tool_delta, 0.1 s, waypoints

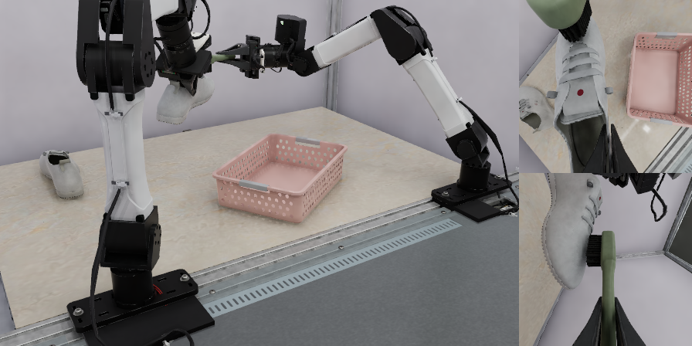R -94 274 1325, -92 -7 -39, 4 -100 7, 14. L -144 299 1115, 10 85 51, 95 8 -31, 6. Camera 555, 0 40 92, 100 0 0

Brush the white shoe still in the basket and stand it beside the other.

R476461487496501517486 L502500499500500500494
